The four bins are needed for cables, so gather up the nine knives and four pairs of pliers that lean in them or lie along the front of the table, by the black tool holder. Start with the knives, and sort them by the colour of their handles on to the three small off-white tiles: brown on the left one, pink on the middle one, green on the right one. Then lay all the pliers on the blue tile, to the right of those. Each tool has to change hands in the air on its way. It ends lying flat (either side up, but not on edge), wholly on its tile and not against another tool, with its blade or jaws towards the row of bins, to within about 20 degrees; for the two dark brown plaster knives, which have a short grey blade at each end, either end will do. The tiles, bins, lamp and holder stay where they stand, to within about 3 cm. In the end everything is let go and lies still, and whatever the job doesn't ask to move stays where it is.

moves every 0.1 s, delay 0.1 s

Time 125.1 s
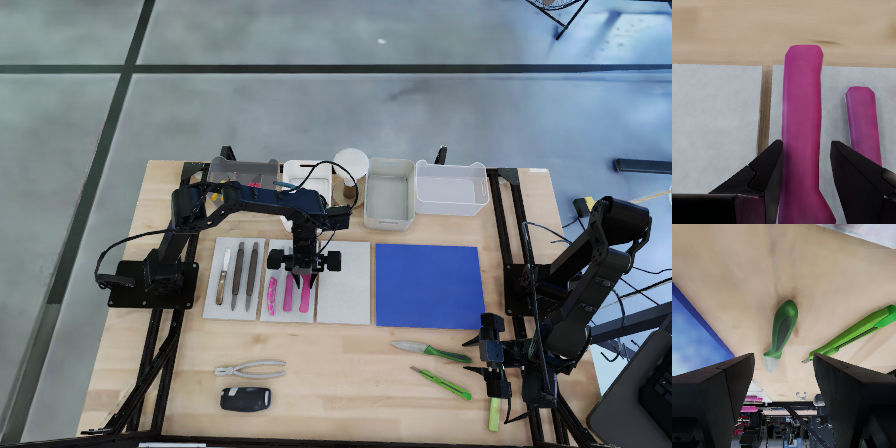C565 R575748280436577505493500400047 L481745321497576435400499504026

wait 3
R500508500 L499508500
R500516500500499500500 L500516500
R500518500 L500519500
R500516500 L500516500501500500490
R500512500 L499511499
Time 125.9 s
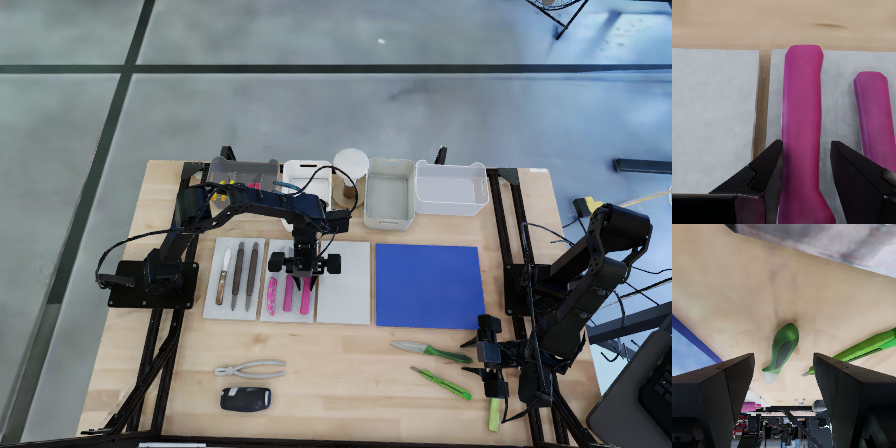C565 R576753280436577504494500400047 L480751322497576435400499504026

R500508500 L500508500
R500504500 L500505500
R500502500 L500503500
R500502501501500500460 L500501500500500500514
R500501501501500500460 L500500500500500500509
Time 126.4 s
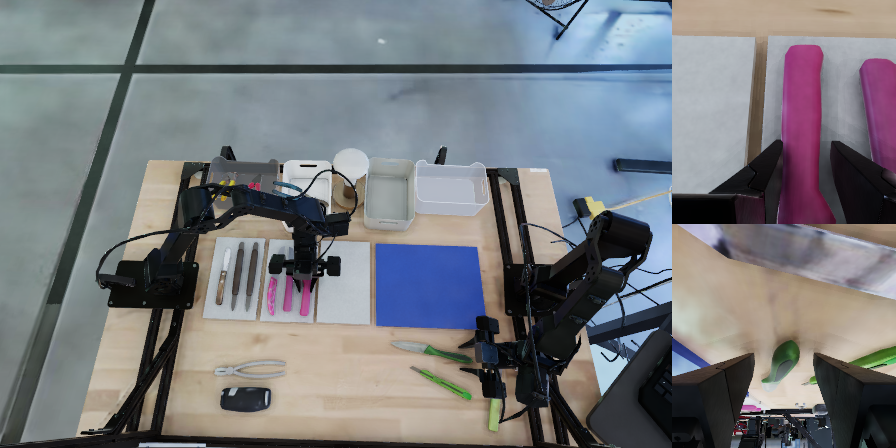C565 R575756280436576504494500400041 L480754321497577436400499504026

R501501500500500500465 L500500500500500500507
R501501500500500500483
R500501500500500500483
R501501500500500499483
R499484501500501499490 L501482499499499499512
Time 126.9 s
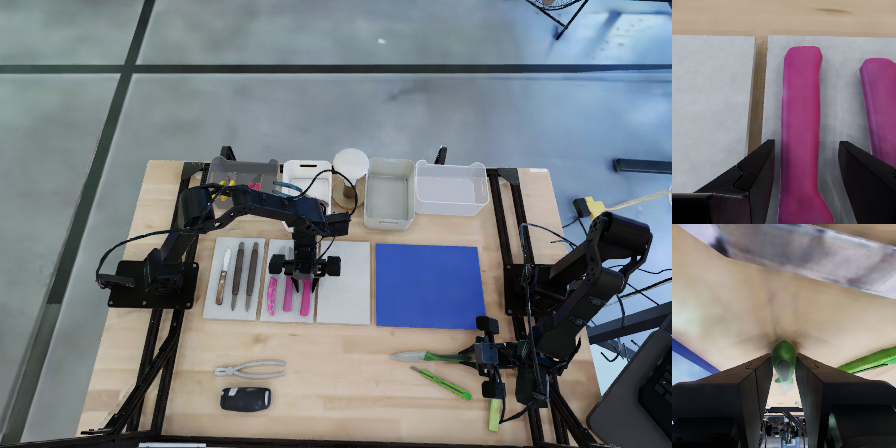C565 R575756280435576504494500400018 L480754321497577436400499504034

R497466501500503499490 L502465499499497499512
R486468503500509499490 L512464494498493499507
R475477504499515498490 L521473489496489498500
R469484503498517498490 L527479486495487498500
R469486504498517498490 L529480485495486498500
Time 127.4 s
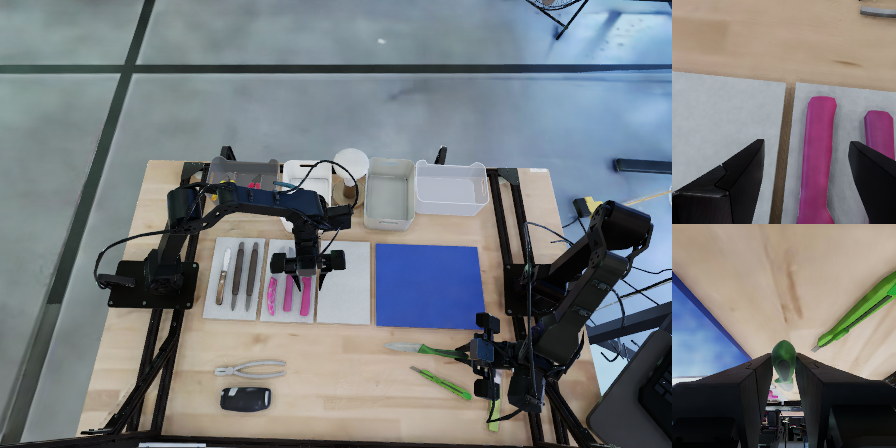C565 R568745281439578513480500402018 L485741319505574433400500493045

R468488504498517498490 L529482485495486498500
R467488504499517498490 L529483484495487498500
R467489504499517498490 L529484484495487498500
R467489504498516498490 L529484485495487498500
R467490504498516498490 L529486484495487498500
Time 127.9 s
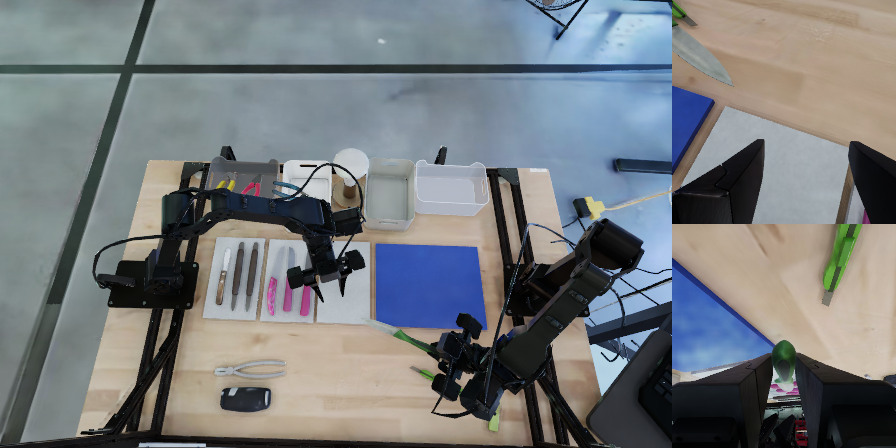C565 R552739283448580528452499412018 L500734311523569431405501469045

R467491504499517498490 L529486484495487498500
R481495503499511498490 L518491490497492499500
R483495502499509499490 L516494492498493499500
R481495502499509499490 L518494491498492498500
R479494503499510499490 L519493489497491499500
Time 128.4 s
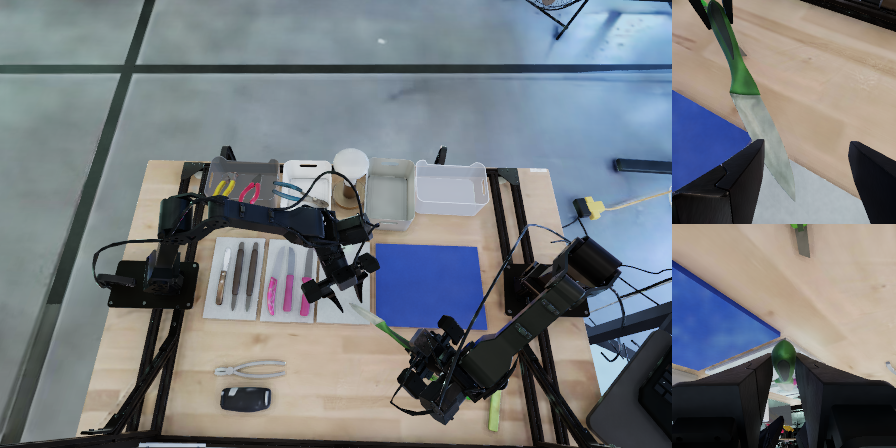C565 R540736285457583537434499425018 L511729305537565433412501453045

R488497501499506499490 L510496494498495500500
R491497501500505499490 L508498496499497499500
R491497501500505499490 L509499494499496499500
R490497501499505499490 L509499493498496500500
R491498501499504500490 L507499495498496500500
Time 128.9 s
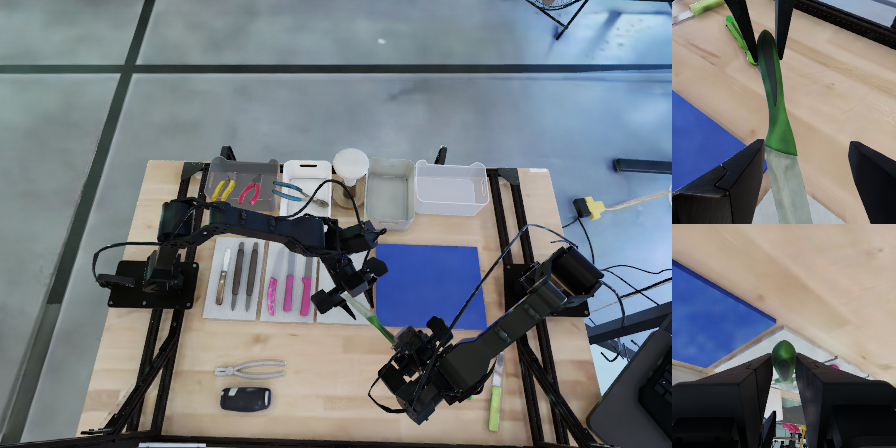C565 R534734286463583541426500433018 L517728301543562435417501445045

R493498501500503500490 L506500497
R495498501500503500490 L505499497500498499500
R495498500 L505499497
R494498500500503500490 L504500497499498500500
R495499501 L504499497
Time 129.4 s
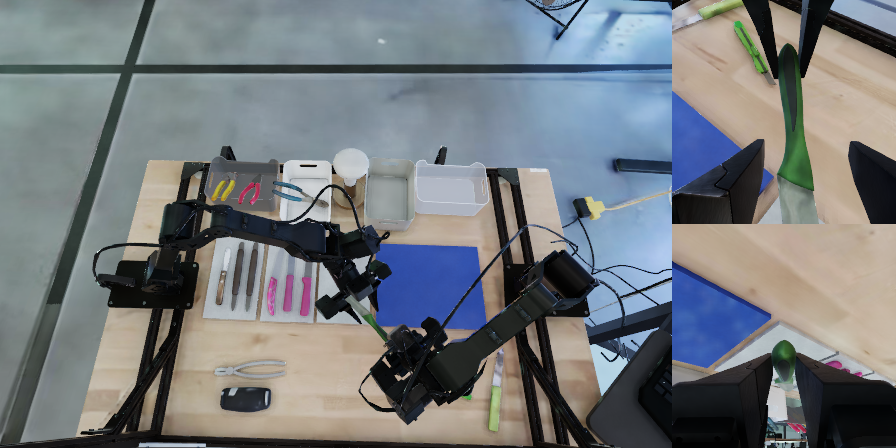C565 R530734286466584542422500437018 L519728299546561436419500442045

R496499501500502500490 L503501497499498500500
R497499500 L502501499
hold
hold
hold
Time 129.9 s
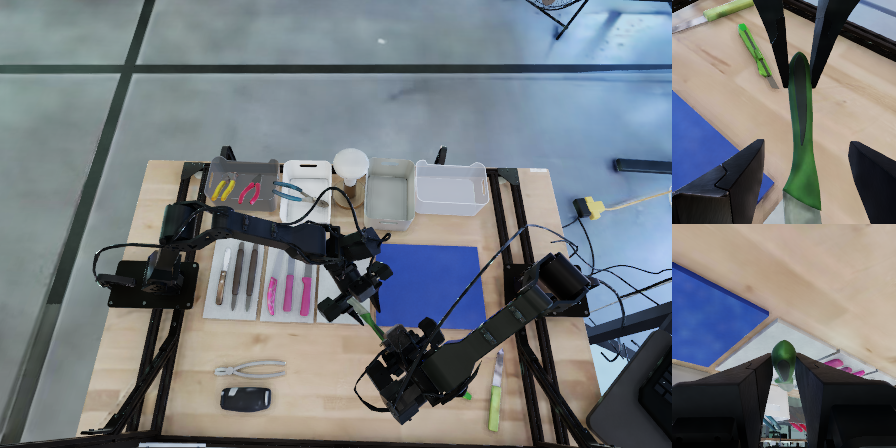C565 R529733286467584543421500439018 L520728299548560436420499440045

hold
L506506493
L511513485499498500500
L512515483
L510512485498499501500
L508508492
L505505494
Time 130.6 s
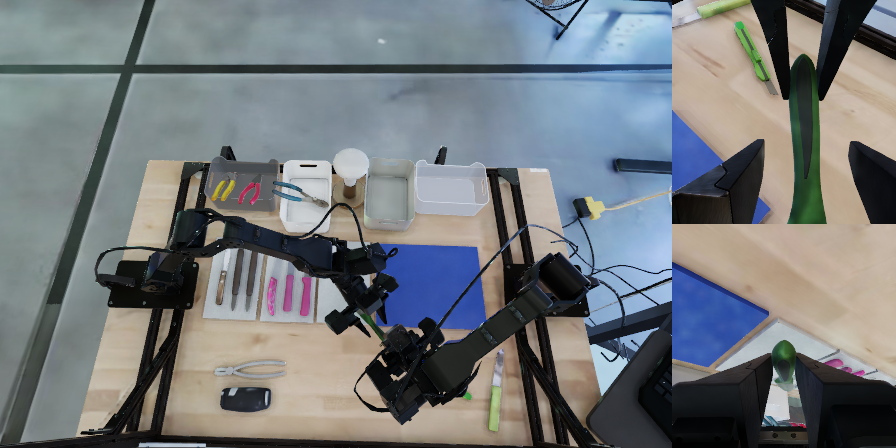C565 R529733286467584543421500439018 L524733293548560436421498438045

L502502497
L501501499
L501500499500500500460
L501500499500499500460
L500500500500499500468
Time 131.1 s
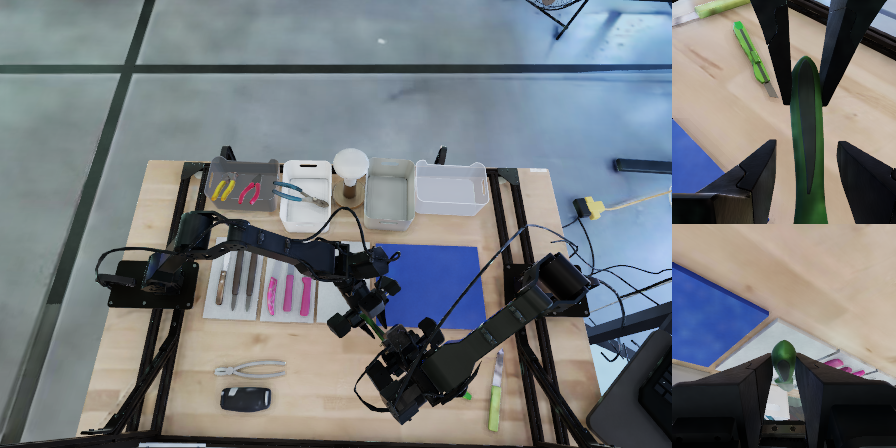C565 R529733286467584543421500439018 L525734292548560436421498438024

L500500500500500500485
L500500500500500500486
L500499499500500500486
R500500500499500500529
R500500500500500499529
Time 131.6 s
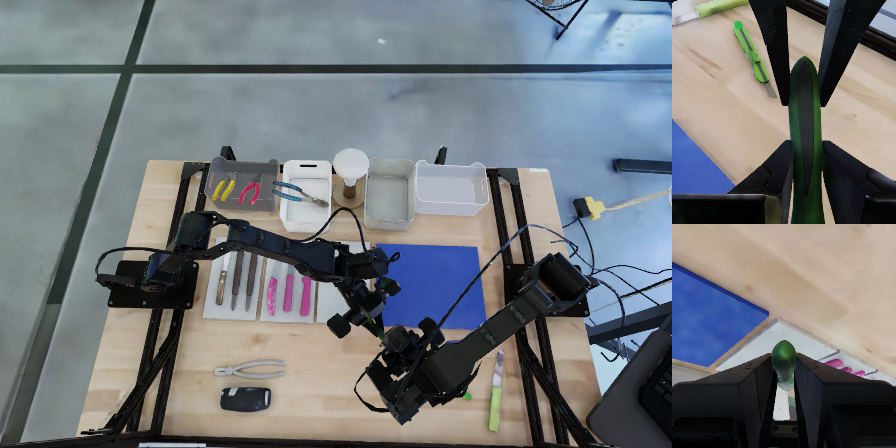C565 R529733286467584543421500439020 L525734292548560436421498438016

R500500500500500500524
R501501500500500500505
hold
hold
hold
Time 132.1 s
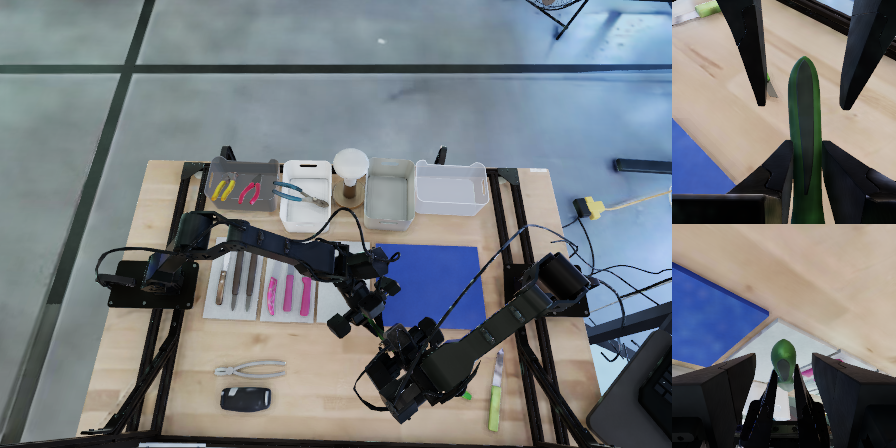C565 R529734287467584543421500439045 L525734292549560436422498438016

R505489494
R509477488
R515477485500498501500 L496502509502506499490
R518484485501496501500 L491504517504512498490
R522499485502494502500 L488506521505515498490
R525509486503492503500 L489506519504514499490
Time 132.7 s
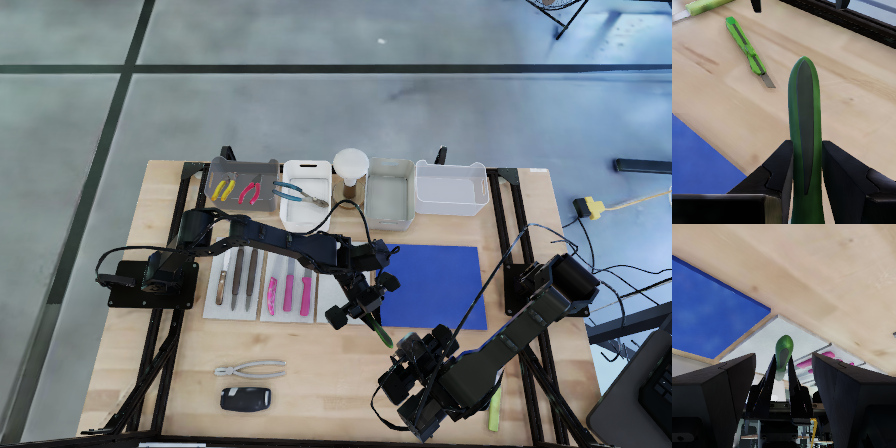C565 R535726280464583543423500436045 L523735296543561434416501446016

R526515487503491504500 L489506518504514499490
R526516487503491504500 L490507520504514499490
R525517488503491504500 L490507520504515498490
R525518489503491503500 L490507520504515498490
R524518489503491503500 L489508519504514499490
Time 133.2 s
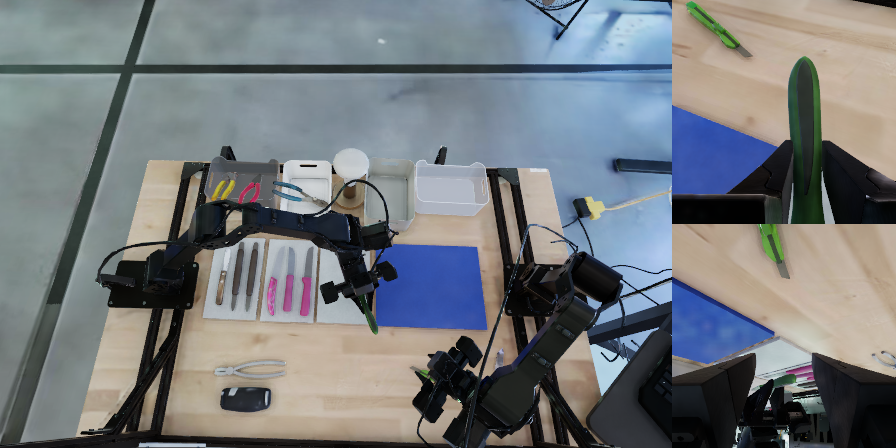C565 R548733274453578541434499425045 L518738306527564428405505469016

R524519488503491504500 L489508519505514499490
R514512493502494503500 L494505511503509499490
R512510494502495502500 L495505510502508499490
R512512495502495502500 L495507511502508500490
R515513494502494502500 L494507512503508500490
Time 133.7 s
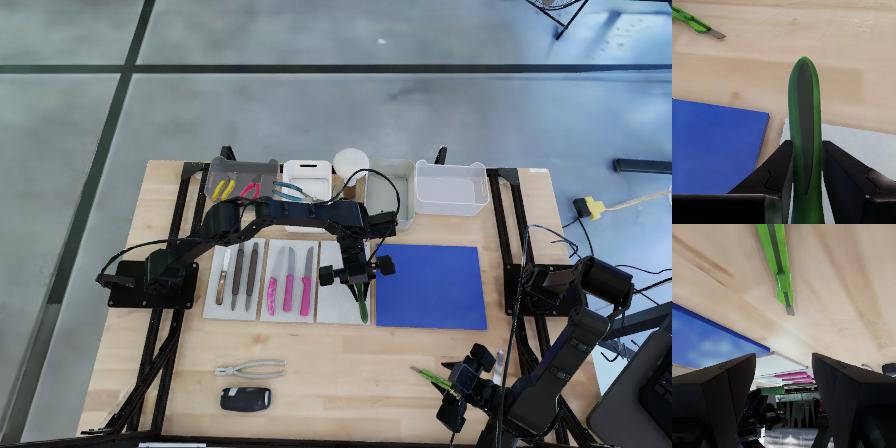C565 R557740270444574538444500417045 L515740313515567427401509488016

R508508496501497501500 L495504507502505500490
R505507497501498501500 L498504504501504499490
R504508497501498501500 L498505504501505499490
R506509497501497501500 L498506505501505500490
R505507499 L497505504501504500490
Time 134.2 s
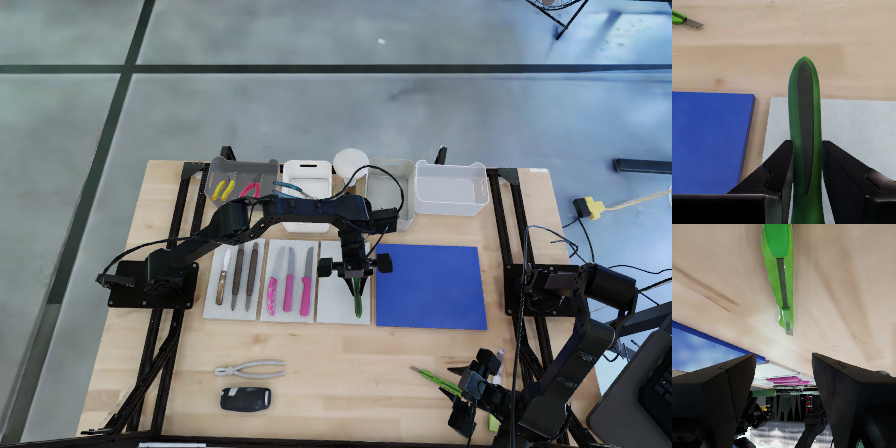C565 R561744267441572536449500414045 L513743316509569428401510498016

R503505499500498501500 L498504502
R502504499 L498503502501502500490
R502505499501498501500 L498503502501503500490
R503504499 L499503503
R503505499501498500500 L499503502500502500490
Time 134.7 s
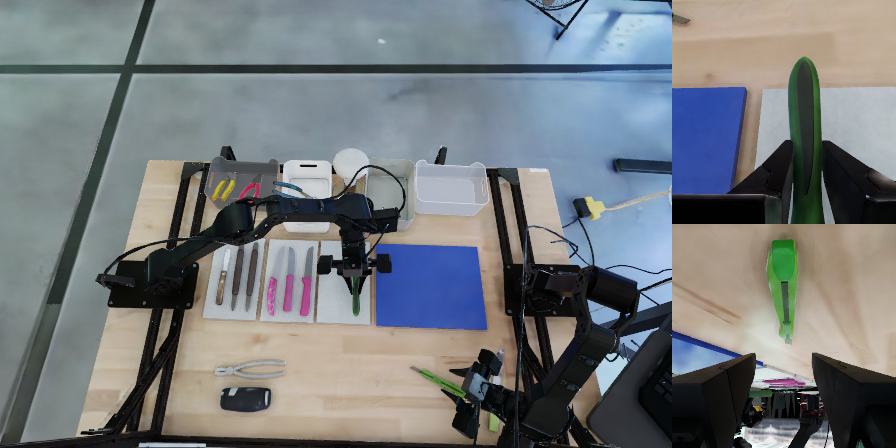C565 R563747267438571534451500413045 L512744317505570428401510503016

R502503499 L499502501
R501502500 L499501500
hold
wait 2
R500508500 L500508501
R500516500 L500516501501500500490
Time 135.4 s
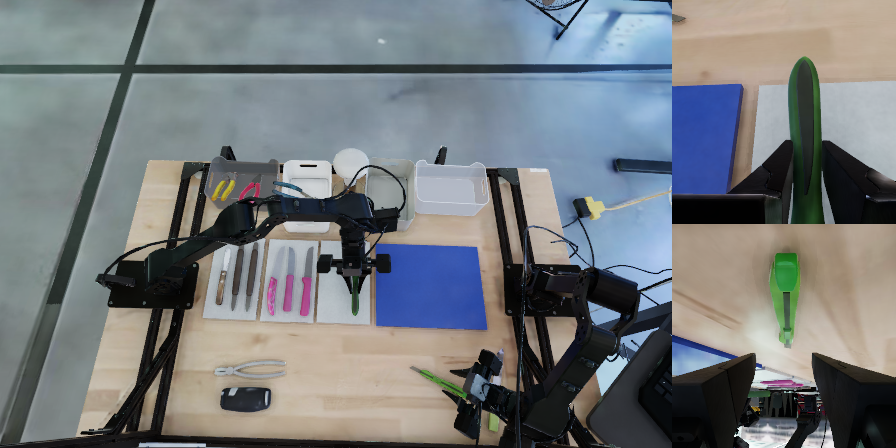C565 R564748267438571534452500412045 L512745318504569428401510504016

R500519500 L500519500
R500516499 L500518500
R500511500 L500512500
R500508500 L499509499
R500505500 L500504499
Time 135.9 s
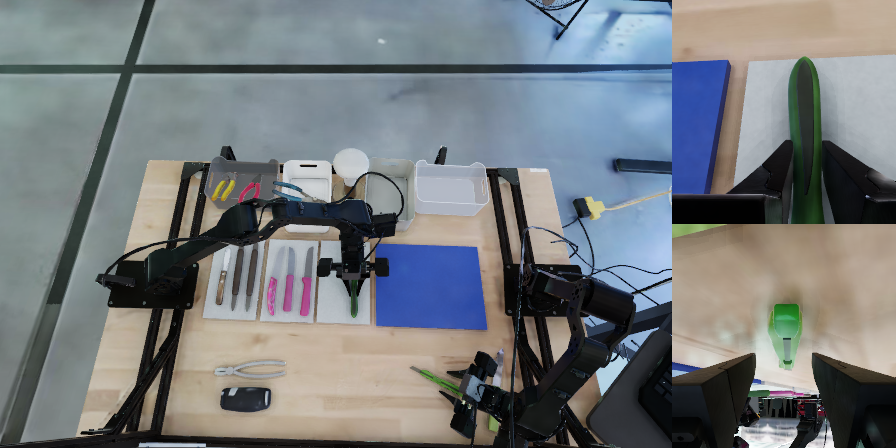C565 R564755267438571534452500412045 L512753318504570429401510504016

R500503499 L500502499
R500501500500500500460 L500500499500500500514
R500501500500500500460 L500500499500500500509
R500501500500500500468 L500501500500500501507
R500501500500500500484
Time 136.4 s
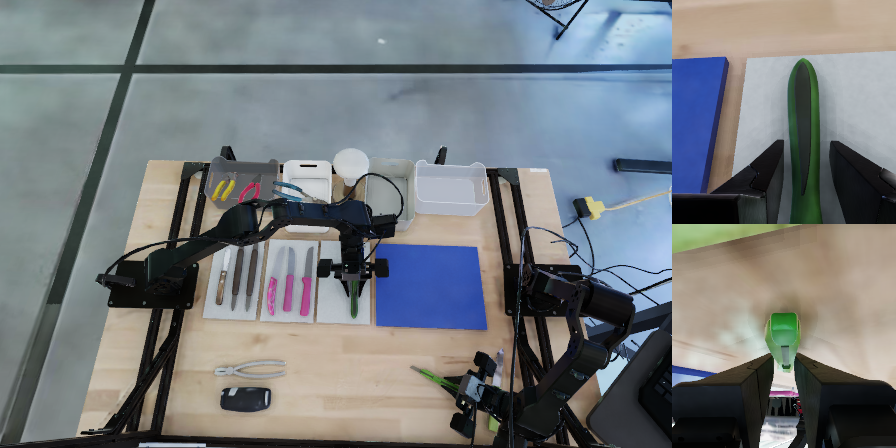C565 R564756267437570534453500412016 L512754318505570429401510504025

R501501500500500499484
R501501500500500499484
R499485500 L500484499500498500519
R498467501500502499490 L499467499500496500519
R488467504499504498490 L501465492498490500512
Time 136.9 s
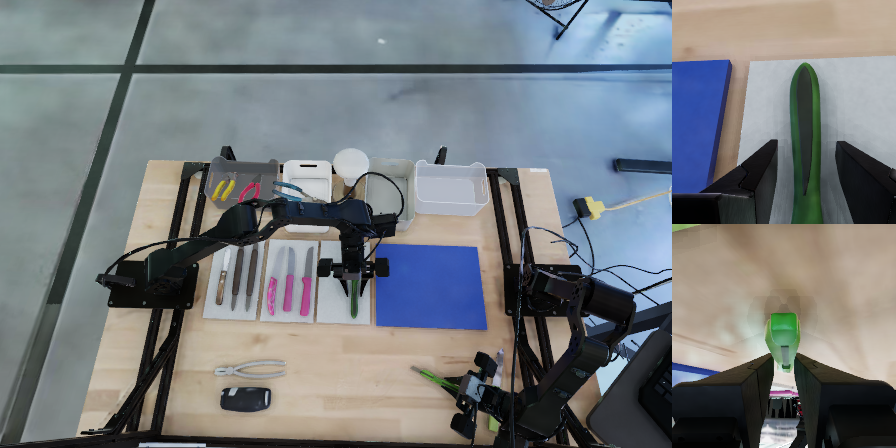C565 R563753266438571533452500412016 L512750318505570429401510502036

R480477509498506497490 L503473486496485500500
R473484511497507497490 L503480481495482501500
R472485511497507496490 L503481480495482502500
R472487510497506496490 L504482478495482501500
R472488511497507497490 L505483477496482501500
